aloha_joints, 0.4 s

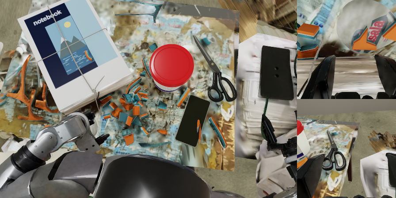R joints 2 -25 -56 -33 18 54 66, 237 -279 174, 89 35 -27, 35 -93 -5, 81. L joints 37 59 19 -53 52 -20 -84, 111 241 52, 22 22 -95, -67 74 2, 50. Camera 63 20 704, 24 6 -97, 26 -97 0
[0.638, 1.021, 0.328, -0.932, 0.916, -0.342, -1.464, 0.62, 0.041, -0.431, -0.975, -0.571, 0.310, 0.949, 1.150, 1.00]

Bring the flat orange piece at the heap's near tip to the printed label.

[0.232, 1.255, -0.055, -0.954, 0.512, -0.061, -1.598, 0.62, 0.041, -0.431, -0.975, -0.571, 0.310, 0.949, 1.150, 1.00]
